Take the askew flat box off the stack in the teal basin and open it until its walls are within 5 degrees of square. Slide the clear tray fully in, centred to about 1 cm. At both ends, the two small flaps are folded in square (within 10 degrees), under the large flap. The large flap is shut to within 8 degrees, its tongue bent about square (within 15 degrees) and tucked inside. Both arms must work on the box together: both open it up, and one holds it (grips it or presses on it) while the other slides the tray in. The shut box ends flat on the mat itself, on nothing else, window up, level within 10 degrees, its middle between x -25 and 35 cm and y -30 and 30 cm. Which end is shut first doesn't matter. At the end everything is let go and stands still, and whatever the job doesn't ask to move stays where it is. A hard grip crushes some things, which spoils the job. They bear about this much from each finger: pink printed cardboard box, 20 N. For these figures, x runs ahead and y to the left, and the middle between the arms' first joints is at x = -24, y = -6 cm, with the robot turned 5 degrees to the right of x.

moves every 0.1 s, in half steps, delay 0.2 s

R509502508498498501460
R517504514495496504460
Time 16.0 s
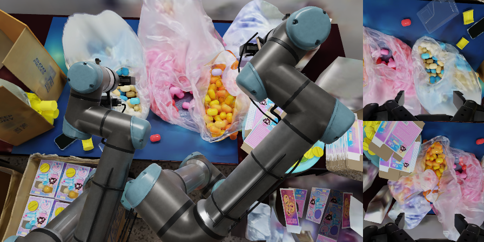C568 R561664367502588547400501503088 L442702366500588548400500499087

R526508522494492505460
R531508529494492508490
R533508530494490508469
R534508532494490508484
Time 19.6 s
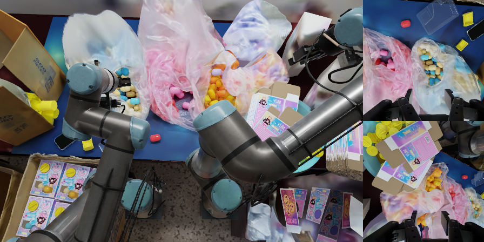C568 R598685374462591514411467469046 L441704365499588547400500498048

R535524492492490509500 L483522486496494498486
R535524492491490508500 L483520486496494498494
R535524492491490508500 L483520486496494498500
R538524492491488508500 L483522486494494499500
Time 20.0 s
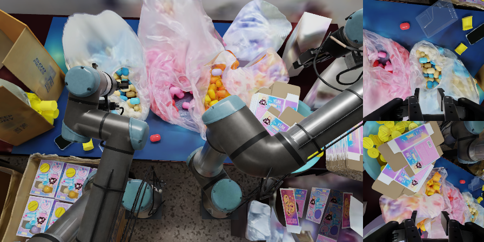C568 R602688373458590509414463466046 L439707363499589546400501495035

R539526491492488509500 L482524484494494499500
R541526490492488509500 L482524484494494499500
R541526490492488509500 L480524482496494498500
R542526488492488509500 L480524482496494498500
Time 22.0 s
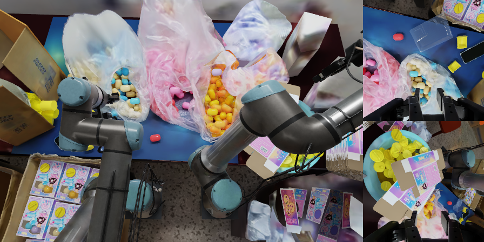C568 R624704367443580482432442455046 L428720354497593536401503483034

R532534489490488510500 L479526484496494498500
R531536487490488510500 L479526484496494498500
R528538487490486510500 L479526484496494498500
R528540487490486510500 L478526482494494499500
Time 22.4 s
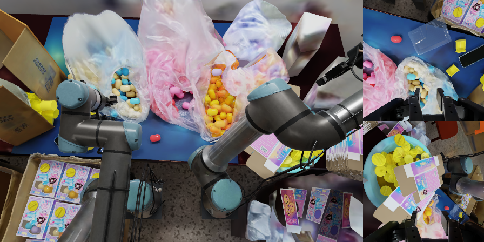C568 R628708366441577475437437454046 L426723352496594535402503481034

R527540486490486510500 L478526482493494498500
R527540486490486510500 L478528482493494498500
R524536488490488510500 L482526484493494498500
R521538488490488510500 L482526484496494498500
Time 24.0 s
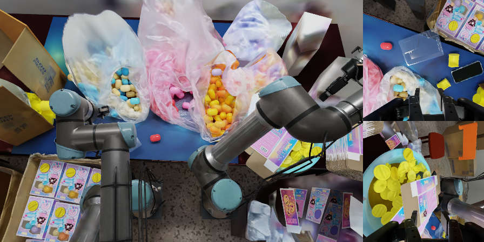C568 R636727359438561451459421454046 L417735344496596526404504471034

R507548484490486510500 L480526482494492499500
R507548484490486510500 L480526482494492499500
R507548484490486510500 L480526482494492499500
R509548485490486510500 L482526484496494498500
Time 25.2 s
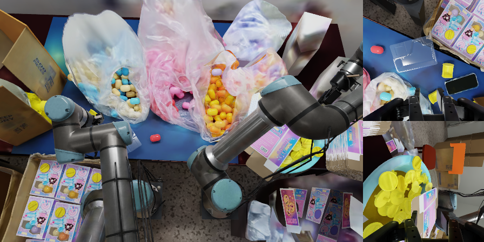C568 R639743354441548435475412458046 L410744339496598520407504464034

R502506499 L482540481493492498500
L483538483493492498500
L485540481493492498500
L488540482493490498500
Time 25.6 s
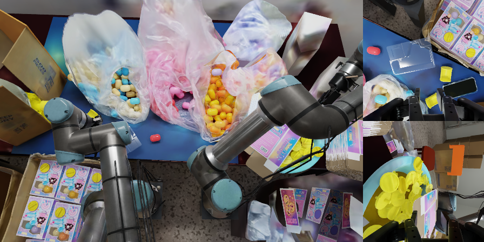C568 R639744353441547434476412459046 L408748337496598517408503461034

L490542482492490496500
L490544482492490496500
L492542484493490498500
L494544484493490498500
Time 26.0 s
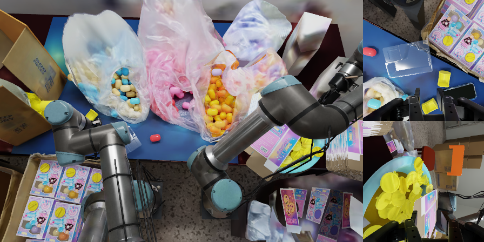C568 R639744353441547434476412459046 L407753335497599514410503457034

L497544484493490498500
L499546486493490498500
L500548484493490498500
L500546487493492498500
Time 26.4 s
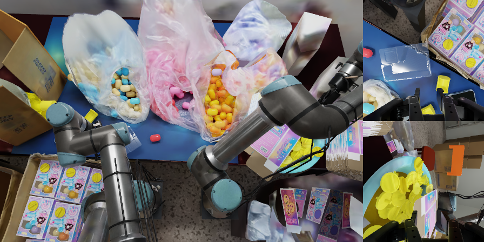C568 R639744353441547434476412459046 L406758333497599511411503454034

L501546486493492498500
L503544487493492498500
L504544489493492498500
L504542489493492498500
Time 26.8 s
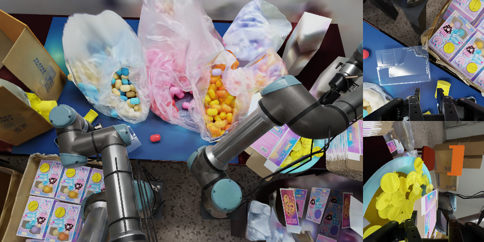C568 R639744353441547434476412459046 L406764331498600508413502450034

L505538491493492498500
L506536492493492498500
L505530493494494499500
L503526495494494499500
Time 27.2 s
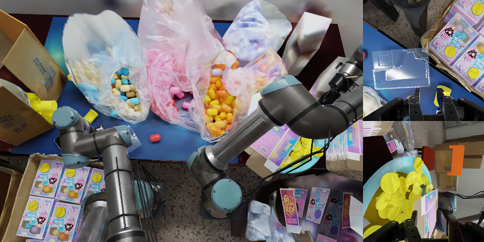C568 R639744353441547434476412459046 L407768330499600505415502448034

L503524495496496498500
L503522495
L503522495497496500500
L503520495
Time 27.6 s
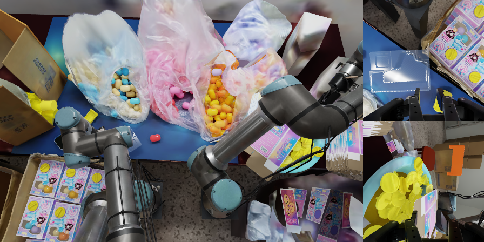C568 R639744353441547434476412459046 L407771329499600503416501446034

L502518496497496500500
L503516497
L503514497
L503514497497496500500
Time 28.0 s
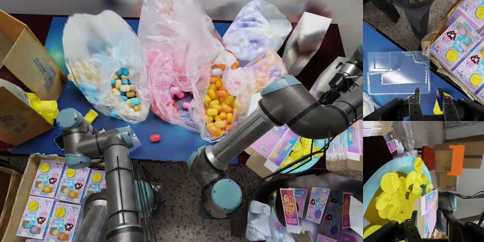C568 R639744353441547434476412459046 L408774329499600502417501445034

L502512499
L502512499
L502510499
L502510499
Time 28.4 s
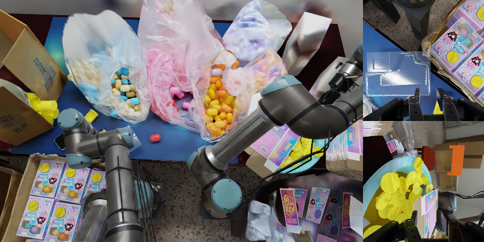C568 R639744353441547434476412459046 L408775328499600501418500443034

L500508497499498498500
L500508497
L500508497
L500508497
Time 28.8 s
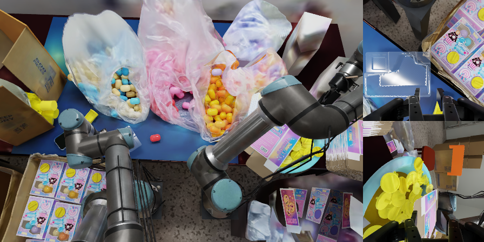C568 R639744353441547434476412459046 L408776328499600501418500443034

L500510497
L502510499497498500500
L502510499
L502508499
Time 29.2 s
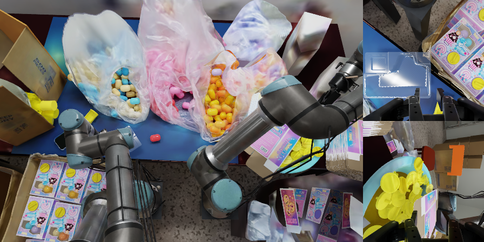C568 R639744353441547434476412459046 L408777328500600501418500443034

L502506499
hold
hold
hold
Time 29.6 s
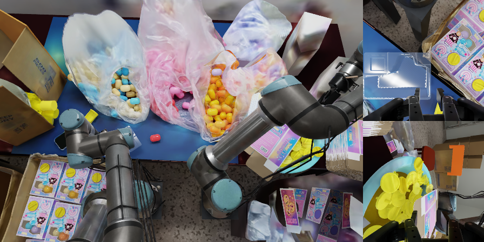C568 R639744353441547434476412459046 L409778328500600500418500442034

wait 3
R499508498 L498510501
R499516498 L498522501
R497522500 L498534501
R499528498 L498542501
R497530497 L498546501
R499524498 L498538501
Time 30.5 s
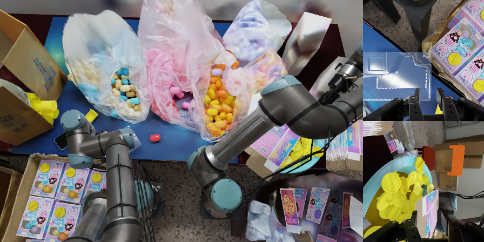C568 R639746353441547434476412459046 L409781328500600500419500442034

R497526497 L498538501
R497530497 L498540501
R497534497500498500500 L498544501
R497538497 L497546500
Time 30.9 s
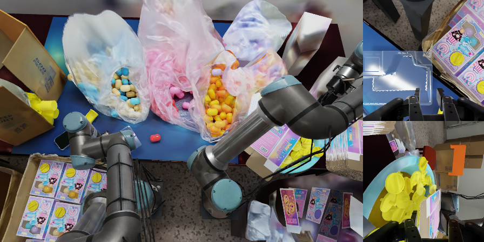C568 R638749353441547434476412459046 L408786328500600500418500442034

R494530492 L497548500
R491524489 L497548500
R489516486 L499546498
R485510481 L499534498500502500466
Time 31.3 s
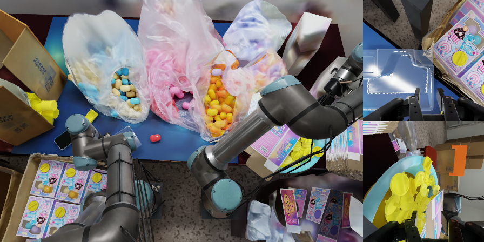C568 R638753352441547434476412459046 L408792328500600500418500442034

R482508478 L499524498500502500466
R480506475 L500514500500500500466
R482506476 L500506500
R482504476 L500502500500500500478
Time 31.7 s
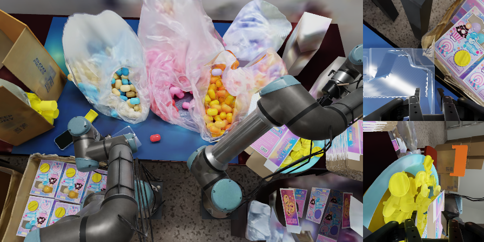C568 R636755350441547434477412459046 L408796328500600500418500443023

R484504477 L500500500500500500492
R485504479
R486504480
R487504485
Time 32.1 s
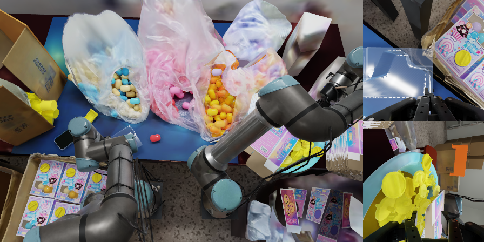C568 R634755348441547434477412459046 L408796328500600500418500442001

R489504486
R490502488
R493502488
R493502488
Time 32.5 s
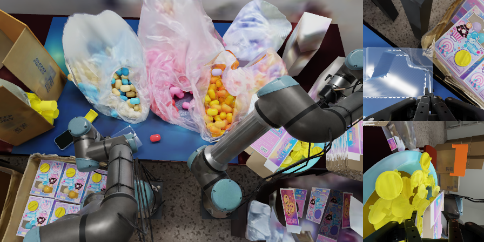C568 R632756346441547434477412459046 L408796328500600500418500442001

R494502489
R494502489
R495502491
R495502491
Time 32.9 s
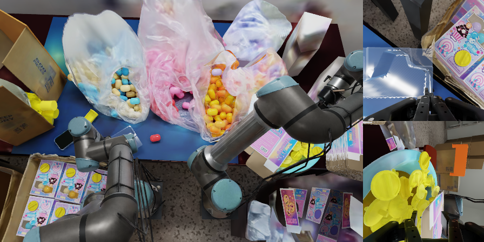C568 R631756345441547434477412459046 L408796328500600499418500443001

R495502491
R494502492
R495500494
R495500494
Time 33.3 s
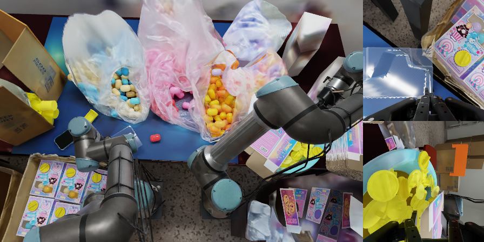C568 R630756344441547434477412459046 L408796328500600499418500443001

R496500493
R496502493
R496502493
R496502493
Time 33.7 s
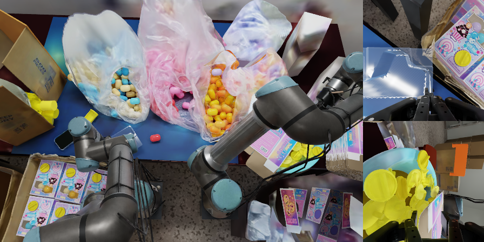C568 R630756343441547434477412459046 L408796328500600500418500443001

R496502493
R498500494
hold
hold
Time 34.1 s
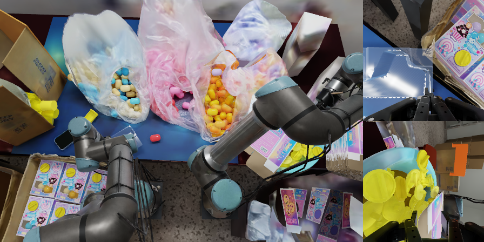C568 R629756342441547434477412459046 L408796328500600500418500443001

hold
hold
R500498500500500500460 L506500508500516500499
R501498502500500500460 L514500514500530500499
R501496502500500500460 L521498522500546500499
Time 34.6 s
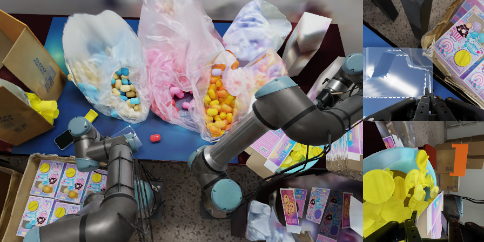C568 R629756342441547434477412459046 L408796328500600500418500443001

R503494503 L526498525500556500499
R503492503500500500465 L529498528500562500499
R503492503499500498480 L530498530500564500499
R503492503500500500494 L530498530500564500499
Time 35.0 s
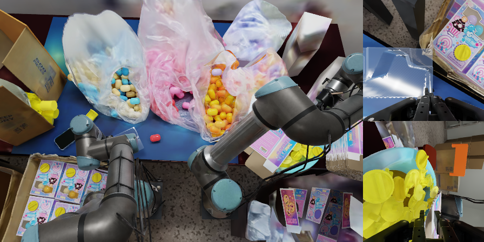C568 R629756342441547434477412459007 L411796331500600500409500459001

R503492503500500500495 L530496530500564500499
R503494503 L534496526500560500499
R503496503 L541496521500556500499
L538498515500546500499
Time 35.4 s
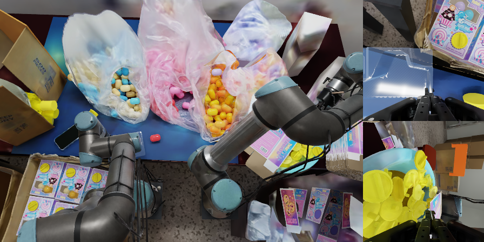C568 R630755342441547434476412459002 L414795335500600500401500484001

R500488503 L542498510500536500499
R500480503 L545500502499528498499
R497470503 L547502497499522498499
R497464503 L549502493499520498499
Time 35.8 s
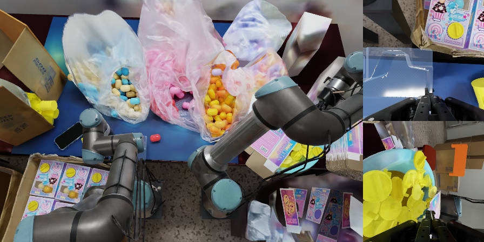C568 R630754342441547434476412459002 L419795337500600500400500503001

R495460504 L549502493500518500499
R492458506 L548502492500514500499
R489458509499504498498 L549502491498512501499
R486458509 L549502491498510501499
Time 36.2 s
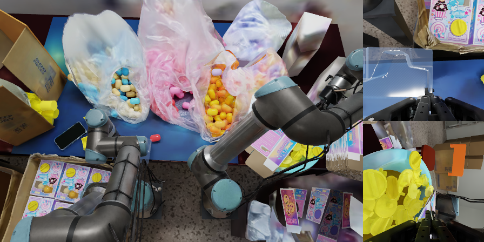C568 R630749343441547434477412459002 L425795336500600500401500511001

R485458510499506498498 L549502491498508501499
R483458511500506500498 L549502491500508500499
R486468509 L538502492
R483468511500508500498 L538502492
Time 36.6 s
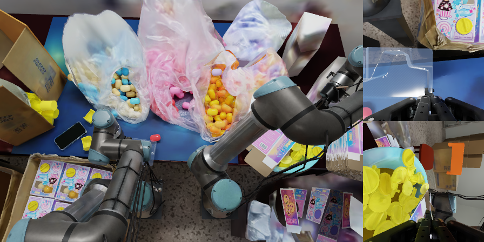C568 R628745344440546435476412460002 L430795335500600500401500514001

R477470513500510500498 L538502492
R473468517500512500498 L539502491
R470466520500514500498 L542502491
R468466521500514500498 L544502490
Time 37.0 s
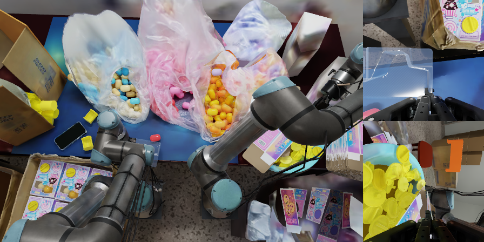C568 R626741345438546437475412460002 L435795335500600500401500516001

R473470517500512500498 L538500492
R471470519502512499498 L539500491
R471470519502512499498 L539502491
R468468518500514497498 L541502493
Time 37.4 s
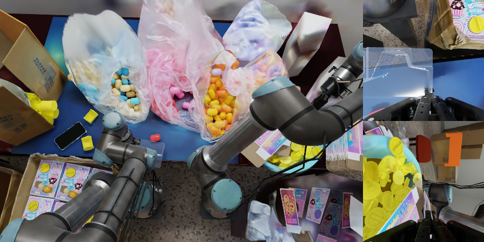C568 R623737347435546440473412462002 L440795334500600500401500516001

R467466520499514498498 L542502491
R465466521499516498498 L542502491
R468468521500514500498 L539502491
R468468521500514500498 L538502492
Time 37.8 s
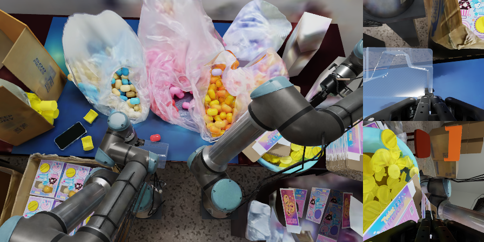C568 R619734349432546444470412463002 L445795333500600500401500516001

R468468521500514500498 L536502494
R467468520500514500498 L535502495
R465468521500514500498 L535504495
R465468521500516500498 L535504495
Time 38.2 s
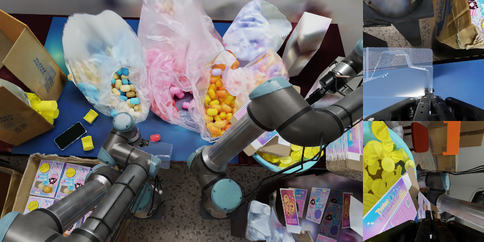C568 R615730352428546448468412465002 L449795333500600500401500516001

R470470520500514500498 L532504495
R470470520500514500498 L530504496
R470468520500514500498 L529504497
R467468520502514499498 L530504499
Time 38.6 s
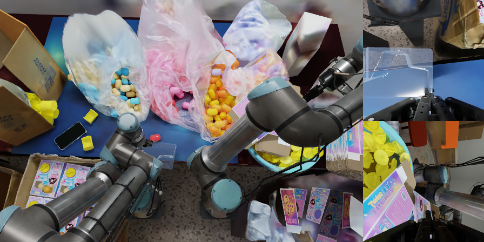C568 R612726354425546452467412467002 L453795332500600500401500516001

R465466521502514499498 L530504499
R465466521502516499498 L530504499
R468468521500514500498 L527504498
R476476515499510498498 L520504499498500501525
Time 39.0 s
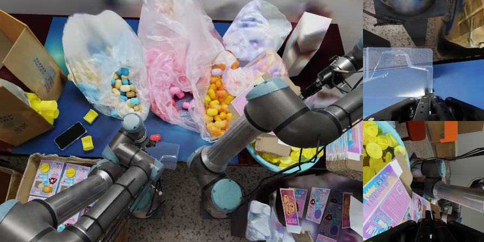C568 R608723356423546457465412469002 L457795332500600500401500516001

R485484510499506498498 L512504498498500501525
R489492506 L507504499498500501525
R495496504 L504502499500500500525
R497498503 L502502499500500500514
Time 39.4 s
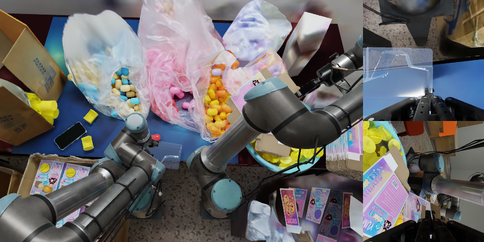C568 R605720358421546460463412471002 L459796332500600500401500516011

hold
hold
hold
hold
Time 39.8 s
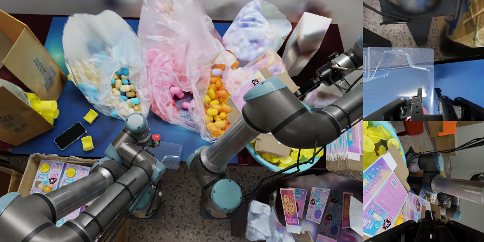C568 R605720358421547460463412471002 L459796332500600500401500516026

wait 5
L501488502
L501476502
L500466500
L501460502
L500460500
L501462502
L500468500
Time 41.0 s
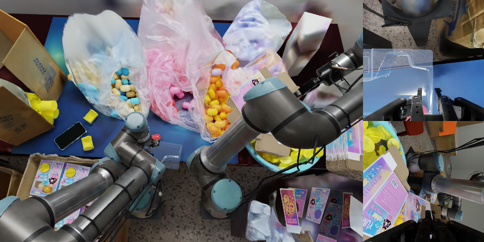C568 R605720358421547460463412471002 L459792332500600500401500516026

L501472502
L500474500
L501476502
L501476502
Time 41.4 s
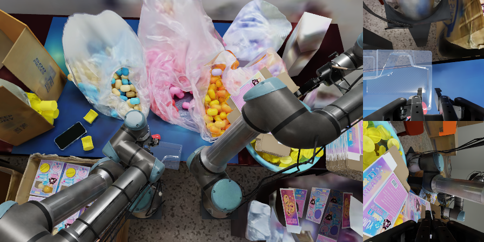C568 R605720358421547460463412471002 L459788332500600500401500516026

L501478502
L500480500
L500482500
L500482500
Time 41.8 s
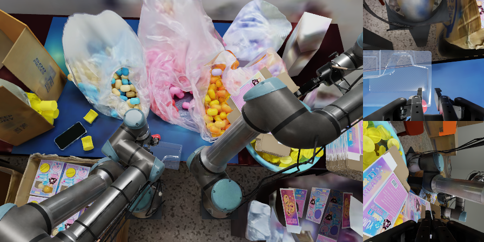C568 R605720358421547460463412471002 L459786332500600500401500516026

L501484502
L501486502
L501488502
L501488502
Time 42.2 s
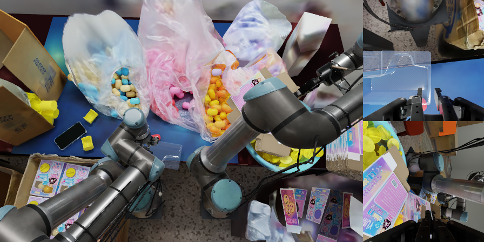C568 R605720358421547460463412471002 L459784332500600500401500516026

L500490500
L500490500
L500490500
L500490500
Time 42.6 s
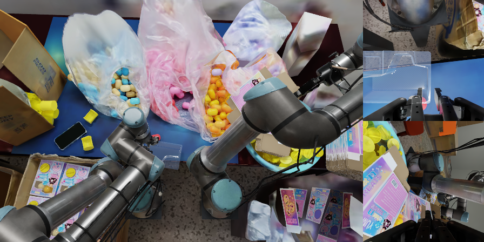C568 R605720358421547460463412471002 L459783332500600500401500516026

L501490502
L501490502
L501490502
L501490502
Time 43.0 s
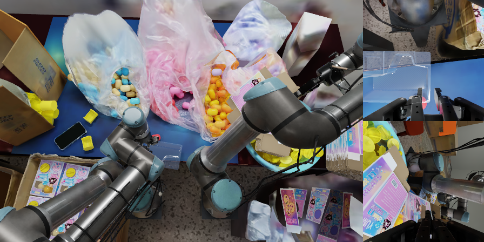C568 R605720358421547460463412471002 L459782332500600500401500516026

L500490500
L500492500
L500494500
L500496500
